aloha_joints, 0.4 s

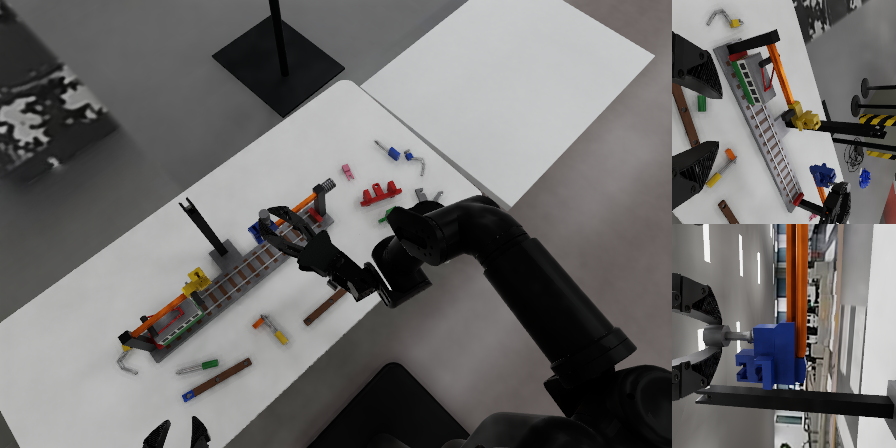R joints 97 -163 -13 -82 94 78 69, 610 -137 223, 99 16 1, -16 99 -1, 21. L joints -42 104 -70 -142 81 10 8, 394 227 270, 67 -49 -56, -59 -81 1, 38. Camera 242 6 1053, 28 -27 -92, -69 -72 0
[-0.732, 1.810, -1.230, -2.485, 1.417, 0.171, 0.139, 0.45, 1.689, -2.852, -0.231, -1.439, 1.641, 1.361, 1.210, 0.25]

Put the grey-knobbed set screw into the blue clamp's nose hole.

[-0.732, 1.810, -1.230, -2.485, 1.417, 0.171, 0.139, 0.45, 1.735, -2.926, -0.421, -1.416, 1.682, 1.179, 1.585, 0.00]
